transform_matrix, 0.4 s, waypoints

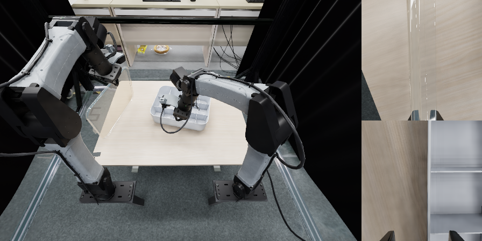R 303 -17 125, 10 26 -96, 98 -21 4, 34. L 389 255 249, 28 -1 -96, -29 -95 -7, 8. Camera -83 -15 647, 57 -2 -82, -1 -100 1
right matrix: 0.192 0.976 0.101 0.303 0.941 -0.212 0.265 -0.017 0.280 0.044 -0.959 0.125; gripper: 0.034
left matrix: 0.914 -0.291 0.283 0.389 -0.299 -0.954 -0.014 0.255 0.274 -0.072 -0.959 0.249; gripper: 0.008

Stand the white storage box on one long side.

right matrix: 0.202 0.973 0.113 0.307 0.950 -0.223 0.221 -0.023 0.240 0.063 -0.969 0.117; gripper: 0.035
left matrix: 0.951 -0.179 0.252 0.389 -0.183 -0.983 -0.009 0.257 0.249 -0.038 -0.968 0.250; gripper: 0.000
